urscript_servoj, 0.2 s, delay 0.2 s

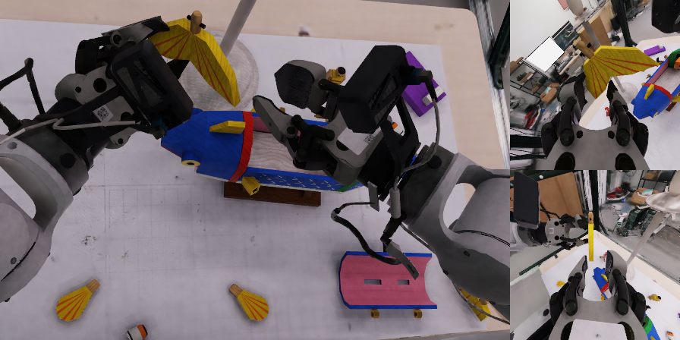R joints 100 53 -131 -126 -61 4 25, 366 22 346, 63 73 -25, 75 -66 -5, 34. L joints 78 -36 -45 -109 80 10 11, 424 120 313, 75 -65 -9, -59 -62 -52, 36. Camera 147 199 852, 26 -28 -92, -8 -96 27
servoj([1.7406, 0.9309, -2.2931, -2.2018, -1.0629, 0.0742, 0.4398]) # right
rq_move(184) # right
servoj([1.3535, -0.6330, -0.7775, -1.9032, 1.3925, 0.1704, 0.1865]) # left
rq_move(178) # left

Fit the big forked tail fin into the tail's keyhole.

servoj([1.7595, 0.9695, -2.3193, -2.1625, -1.0857, 0.0569, 0.4126]) # right
rq_move(185) # right
servoj([1.3582, -0.6476, -0.7805, -1.8651, 1.3903, 0.1810, 0.2447]) # left
rq_move(255) # left
